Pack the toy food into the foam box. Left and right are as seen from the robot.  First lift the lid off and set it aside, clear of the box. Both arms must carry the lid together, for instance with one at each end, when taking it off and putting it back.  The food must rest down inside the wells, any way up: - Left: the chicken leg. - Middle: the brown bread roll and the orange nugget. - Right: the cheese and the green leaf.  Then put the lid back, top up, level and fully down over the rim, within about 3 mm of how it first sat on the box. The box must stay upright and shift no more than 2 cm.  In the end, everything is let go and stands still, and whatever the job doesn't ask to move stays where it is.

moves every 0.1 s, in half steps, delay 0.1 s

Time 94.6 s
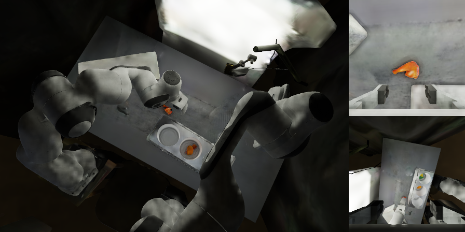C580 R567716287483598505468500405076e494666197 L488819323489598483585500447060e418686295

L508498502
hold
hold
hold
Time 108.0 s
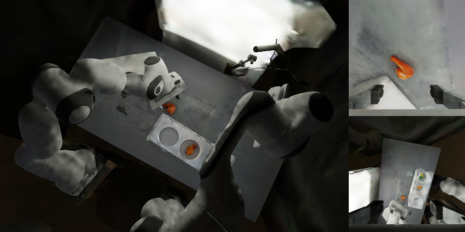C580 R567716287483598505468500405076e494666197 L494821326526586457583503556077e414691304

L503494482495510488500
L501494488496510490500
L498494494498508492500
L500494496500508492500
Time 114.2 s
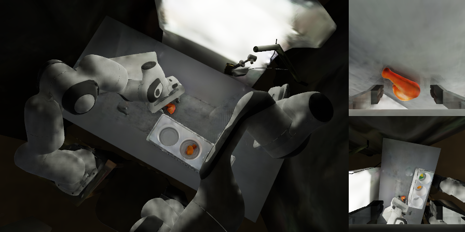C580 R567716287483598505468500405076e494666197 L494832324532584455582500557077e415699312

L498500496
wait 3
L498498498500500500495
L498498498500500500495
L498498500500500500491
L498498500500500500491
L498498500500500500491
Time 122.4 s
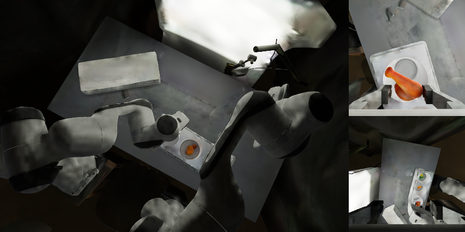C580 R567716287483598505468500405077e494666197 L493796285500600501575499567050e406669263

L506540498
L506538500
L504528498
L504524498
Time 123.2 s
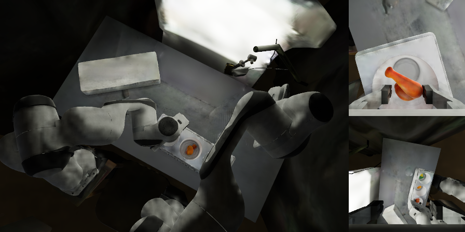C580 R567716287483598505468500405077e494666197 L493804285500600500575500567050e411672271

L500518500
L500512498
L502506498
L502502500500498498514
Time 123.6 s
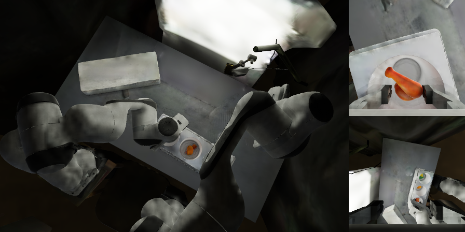C580 R567716287483598505468500405077e494666197 L492807285500600500575500567050e412673273

L502500500500498498506
hold
hold
hold
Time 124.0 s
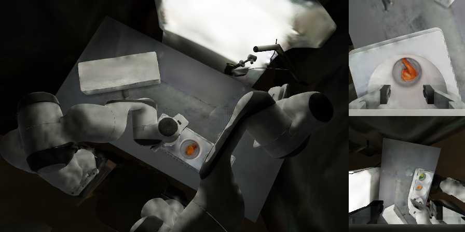C580 R567716287483598505468500405077e494666197 L492807285500600500574500567053e413673273

hold
hold
hold
hold
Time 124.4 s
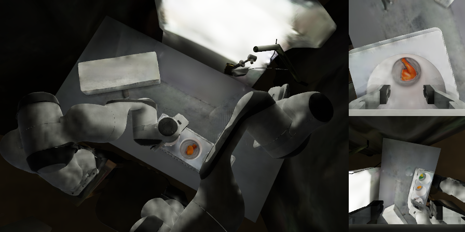C580 R567716287483598505468500405077e494666197 L493807285501600500574500567054e413673273

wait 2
R491512512 L494482500
R481524523502496500500 L490464498
R468538537502494502500 L480438503
R460552546502494504500 L467412511500500500500
R460552542502496504500 L457412514
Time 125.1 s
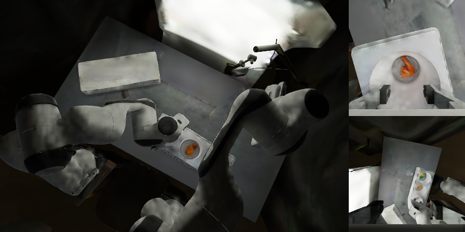C580 R564719290483598504470499405077e494666198 L494802284503600497572500569054e410671269

R456558548504496504500 L431432529502496502500
R454560550504494504500 L410458538500492502500
R447566556506494506500 L394478547498488500500
R445570560504494506500 L385490553496486500500
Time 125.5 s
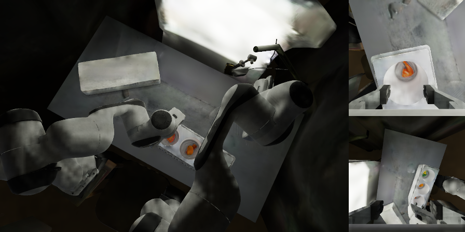C580 R559726296481598504473499404077e495666200 L489795288504600497569499572054e403668259

R443572559504494506500 L385492555496486498500
R443572559504494506500 L389490553496486496500
R445570560504494506500 L394490551498486496524
R445570560504494508500 L398488549498486494524
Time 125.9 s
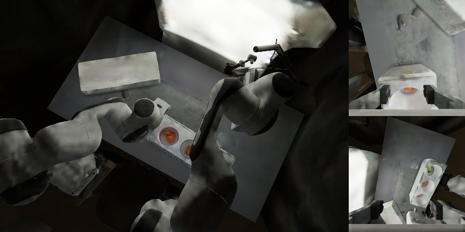C580 R550736306479598503479499402077e498666204 L473795298506600494561501580065e397667253

R445570560504494508500 L398488549498486494514
R445570560504494508500 L400488547496486492500
R445570560504494506500 L400490547496484492500
R445570562504494506500 L400490545496484492500
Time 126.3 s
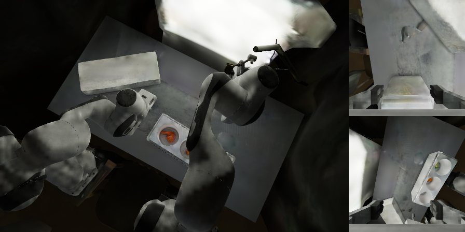C580 R542745314476597503483499401077e501667209 L460794306510599494552500585077e393666249

R445570562504494506500 L402490546496486492500
R445570562504494506500 L402490544496486492500
R447570562504494508500 L404490542496486492500
R447570564504494508500 L404490542494486490500
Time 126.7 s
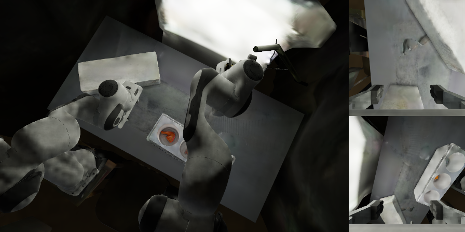C580 R534755322474596502488499401077e504669215 L447794315514599494543499590077e389666248

R447568566504494508500 L406490540494486490500
R447566568502494508500 L406490540494486490500
R447566572502494508500 L408490538494486490500
R449566572502492508500 L410490536495486488500
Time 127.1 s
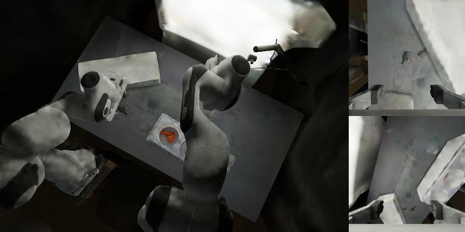C580 R526764330471596502492499400077e507672222 L434794323518598495534499594077e387666248

R451566574502492506500 L412490536495486488500
R453568574502492506500 L414492536495486488500
R453568574502492506500 L414496536495486486500
R453570572502492504500 L416498538495486486500
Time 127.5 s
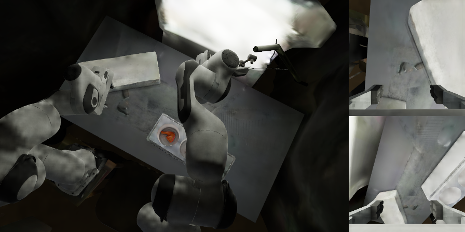C580 R518773339467594501497500400077e511677230 L421793330522597496524499597077e385666250

R453570572500492504500 L418504540495486486500
R453570574500492504500 L422510542495486486500
R451570574500492504500 L426514547493486486500
R450570576502492504500 L426518549495486486500
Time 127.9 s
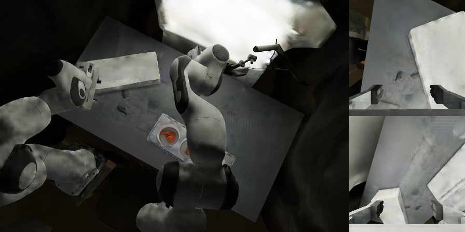C580 R510782347464593499502499400077e513683240 L408795336526596498513498599077e384666254

R450572576502492504500 L426524551495486484500
R450572576502492504500 L428528551495486484500
R450572576500492504500 L428532553497486484500
R450572576500492504500 L428536553497486484500
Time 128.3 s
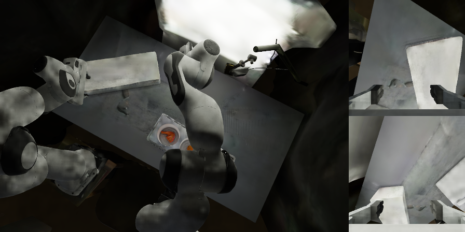C580 R502791355462592497506500400077e514692249 L395798343531595500502499600077e383666262

R450572578500492504500 L430540553499488484500
R450572578500492504500 L430542553499488484500
R467554559 L454532540499494486500
R471552555 L460530538499494486500
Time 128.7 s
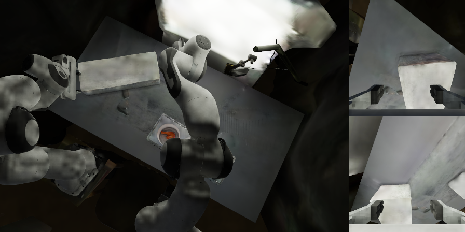C580 R494800364459591496510500401077e514701257 L384804349534594503493500600077e383668273

R476546549500496500500 L466526534501494486500
R476542547498494500500 L468524535501494486500
R480532537 L479516527501498486500
R483530531 L481514525503498486500
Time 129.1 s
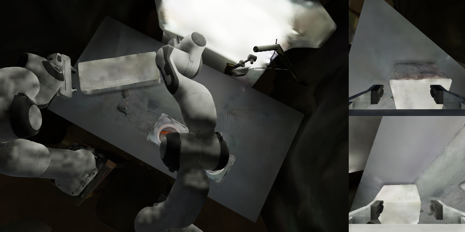C580 R491805369458591496512501401077e514708262 L378808352535594504488500599077e382670280

R487528527498496500500 L485510523503498486500
R489526526 L487510521503498486500
R489524524 L489508520503500486500
R489522522496496498500 L491506518505500488500
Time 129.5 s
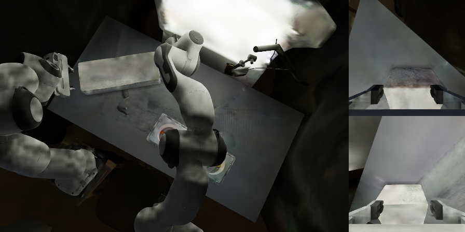C580 R488808372457590496513501401077e513713265 L374810355537593505484501599077e382672285

R489520520496494498500 L493504518505502488500
R489520518496494498500 L495504518505502488500
R491520518 L495504518505502486500
R493518516 L499502514505502486500
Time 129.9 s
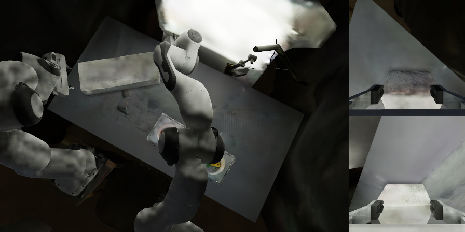C580 R486810374457590495514501401077e512716266 L372812356537593506483501599077e381673287

R497514512 L503498512505502488500
R500512508 L506496510505504488500
R500508506 L510494508505504488500
R500506504 L510494508505504488500
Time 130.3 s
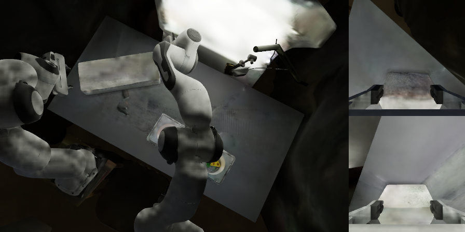C580 R486811375456590494514501401077e511718267 L371812356537593506482501598077e381673288

R500506504 L510494508504504490500
R500506502 L510492508504504490500
R500508502 L510492508504504490500
R500508502 L510492506504504490500
R500508502 L510494506504504490500
R500508502 L510494506504504490500
R500508502 L510494506504504490500
R498506504 L510494506504504490500
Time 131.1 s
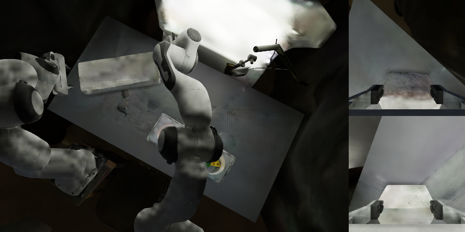C580 R486811375457590494515500401077e511719267 L371812357538592506482501598077e381674288

R498504504 L510494506504504490500
L508494506502504490500
L506494504502504492500
L504496504
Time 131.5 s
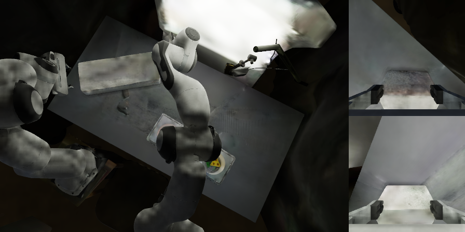C580 R486812375458590493516500401077e510719268 L372812357541591507483500599077e381674288

L504498502
L506500502
L506500500
L506500500
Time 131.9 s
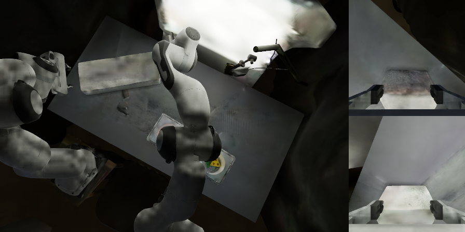C580 R486812376458590493515499401077e510720268 L372812357542591507484500599077e380674288

L506500500
L506500500
L506500500
L504500500
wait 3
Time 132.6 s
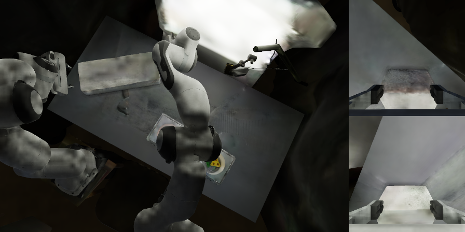C580 R486812376458590493516499401077e510720268 L372812357542590507484500599077e380674289

R502530508 L502528510
R503558516 L505556518
R505562518 L505562518
R503570514 L503572512
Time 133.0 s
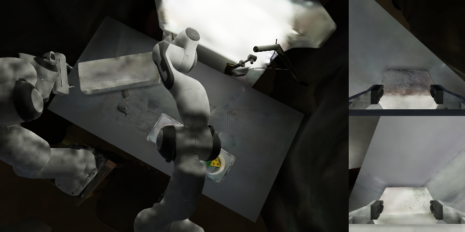C580 R486817376458591492515499401077e510723269 L373815358544589507484500599077e380676292

R502566510 L498572508
R502546510 L494554506500500508500
R494524508506498500500 L500534504500500508500
R488506505508498500500 L508516502502500508500
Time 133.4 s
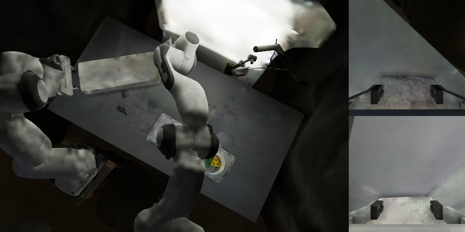C580 R486824375458590490515496401077e510728271 L374823358545589506484501599077e380680299

R478498505508498498500 L518502505502498506500
R474496503508498498500 L520498505502498506500
R472494499508500500500 L520498505502498508500
R480496497506500500500 L512498503502498508500
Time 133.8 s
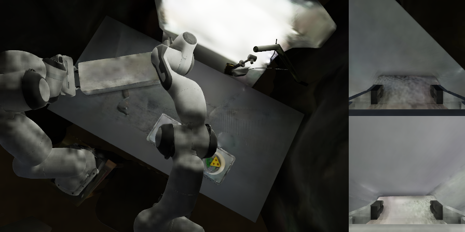C580 R483825376458590491516497401077e508729271 L377824359545589506484501599077e381681301

R484496495 L512498503502498508500
R486494493 L514498503502498508500
R484494493 L516498503502498508500
R480494493 L518498501500500508500
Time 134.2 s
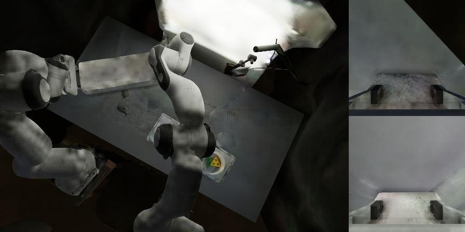C580 R481825376458590491517498401077e507729271 L380824360545589507484501599077e381681301

R480494491 L516498501500500508500
R480494491 L516498501500500508500
R480494489 L516498501500500508500
R480494489 L516498499500500508500
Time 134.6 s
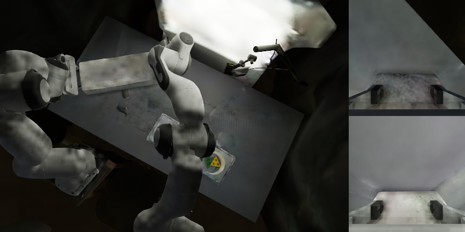C580 R481825376458591492516498401077e507729271 L380824360545589507484500599077e382681301

R480494489 L516498499500500508500
R480494489 L516498499500500508500
R480494489 L516498499500500506500
R480494489 L516498499500500506500
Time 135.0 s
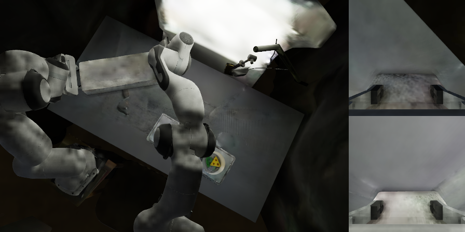C580 R480825377458591492516499401077e507729271 L380824360544589507484500599077e382681301

R483494487 L516498499500500506500
R483494487 L518498497498500506500
R485498485 L518498497
R485502485 L520498497
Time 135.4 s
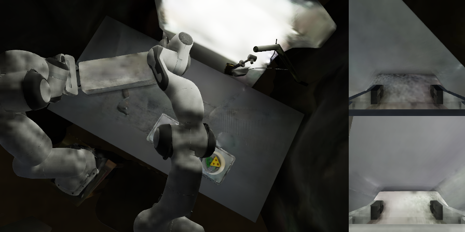C580 R480824377459591494516500401077e507727271 L379824360544590507484500599077e382681301

R485504485 L520498497
R485504485 L520498497
R485504485 L520498497
R485484485 L524480497
R485466485 L526464497
R485438483 L526434495
R485416481 L526406493
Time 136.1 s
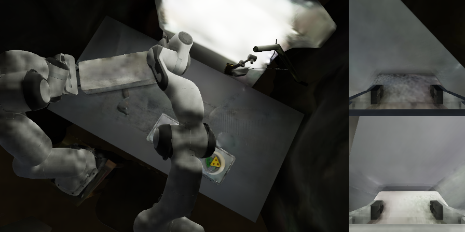C580 R480822377459591495516501401077e507726271 L379823361544590508484499599077e382680299

R483402477 L527386487
R483396471494500506500 L527376481
R485396469494498506500 L527374475
R485400467492498506500 L527376473
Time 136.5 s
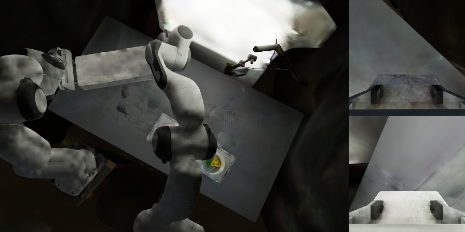C580 R480806379460592497515503401077e506717268 L379809363542590508485499599077e382674288

R485404467492498506500 L527380471
R485406467492498506500 L527382471
R490410459492498508500 L532388463
R496412450492498508500 L536392456
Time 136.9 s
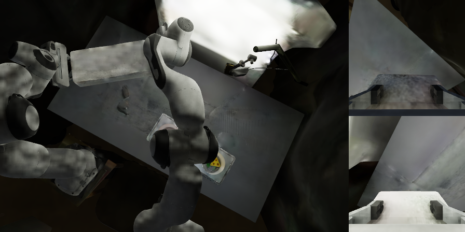C580 R480791378461592497515503401077e506709264 L379793362542590508485499599077e381669274

R509434428492502508500 L548414448496502500500
R520454411492506508500 L557436443498506500500
R529478393492510508500 L565462439498510502500
R535492387494512506500 L571480437496512502500
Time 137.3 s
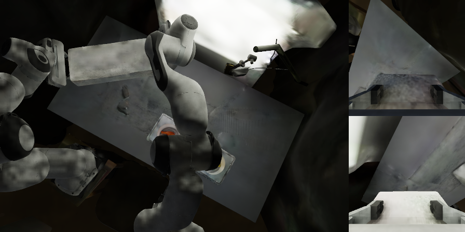C580 R483782372460592496512501401077e507701259 L382784359543590507487498599077e381666264

R539500386498512506500 L575490437496512504500
R537502386500512506500 L575494437496512504500
R537502386500512506500 L575494437496512504500
R535502385502512504500 L573492437496512504500
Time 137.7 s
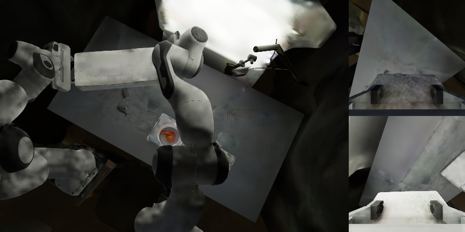C580 R491782360459591497505499400077e509691249 L390783353544590504494499600077e381666257

R533500387502512504500 L573492437498512504500
R533500389502512504500 L573492437498512504500
R533500389502512504500 L575492437498512504500
R533500391502512504500 L577492437498512504500
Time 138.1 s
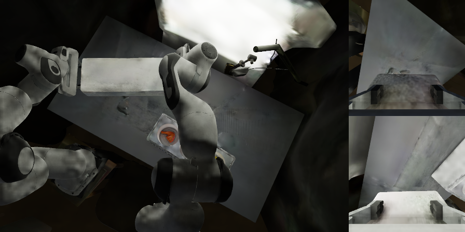C580 R500782345459591500497499400077e509681238 L398783347544590500502499600077e382666252

R535500393504512502500 L577492437498512502500
R535500393504512502500 L579492438498512502500
R535500395504512502500 L579492438498512502500
R535500395504512502500 L581494436498512502500
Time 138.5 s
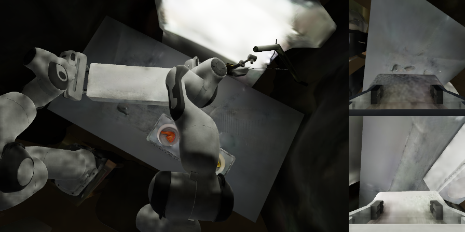C580 R508782332459591503490499401077e508675229 L406783341543590496510499600077e382666248

R535500397504510502500 L581494436498510500500
R535500397504510502500 L583494434500510500500
R535500399504510502500 L583494434500510500500
R533500399504510502500 L581494436500510500500
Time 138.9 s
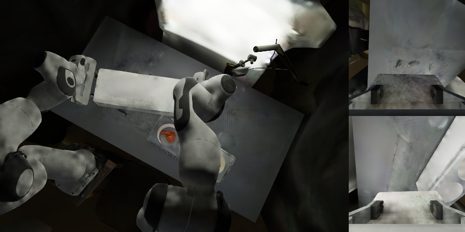C580 R515782320459591505484499401077e505671221 L414782336542590493516500599077e382666245

R533500401504510502500 L581494436500510502500
R530500403504512502500 L581496438500510502500
R530500403504512502500 L583496438500510502500
R530500403504510502500 L583496438500510502500
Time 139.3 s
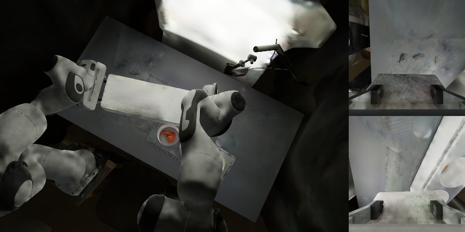C580 R524782306460591508476498403077e502668212 L425782329542590490523500597077e382666241

R530500405504510502500 L583496436502510502500
R528500407504510504500 L581496436502510502500
R528498407506510504500 L581498436502510502500
R526498407506510504500 L581498438502510502500
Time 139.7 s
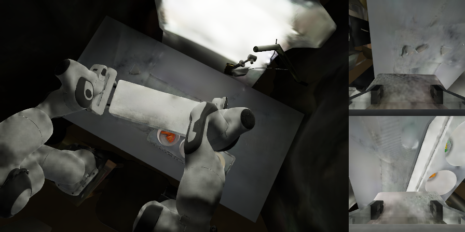C580 R532782293462592511469499405077e498667205 L435782323541590486530501595077e382667240

R526498409504512504500 L581498438502510502500
R526496409504512504500 L581498438502512502500
R526496409504510506500 L583498438502512502500
R526496409504510506500 L585498438502512502500
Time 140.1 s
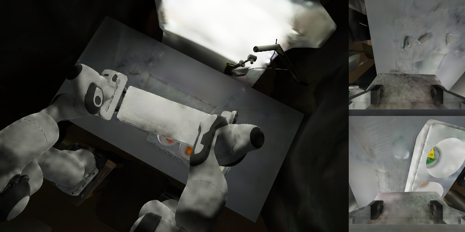C580 R540782280463592515462500407077e495666199 L444782317540590484537501593077e382667239

R526496409502510506500 L587498438502512502500
R526496409502510506500 L589498440502512502500
R526496409500508506500 L593500442502512500500
R526496409500508506500 L595500442500512500500
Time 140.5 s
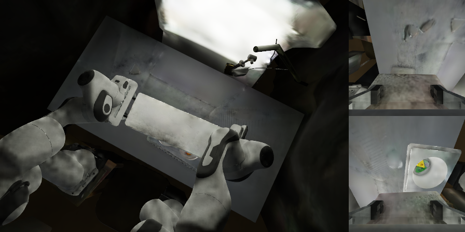C580 R548782267464592519455501411077e493666194 L454781310539590482543500590077e383667239

R526496409502508506500 L595502442500512502500e523496519
R526498411502508506500 L595502442500512502500e525496521
R509498436502504506500 L574502455500508502500
R505500442502504506500 L570502459500506502500
